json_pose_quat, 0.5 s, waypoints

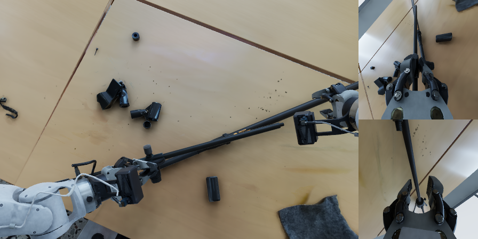R 578 -251 126, 31 29 -90, 70 57 43, 39. L 280 70 107, 67 -63 -38, -74 -57 -36, 3. Camera 250 -12 876, 21 8 -98, 38 -93 0
{"right": {"position": [0.578, -0.251, 0.126], "rotation": [0.082, 0.415, 0.883, 0.203], "gripper": 0.039}, "left": {"position": [0.280, 0.070, 0.107], "rotation": [0.098, 0.696, -0.455, 0.547], "gripper": 0.003}}

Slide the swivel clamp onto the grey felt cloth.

{"right": {"position": [0.486, -0.165, 0.148], "rotation": [-0.065, 0.436, 0.861, 0.254], "gripper": 0.040}, "left": {"position": [0.345, 0.019, 0.123], "rotation": [0.151, 0.677, -0.489, 0.529], "gripper": 0.000}}
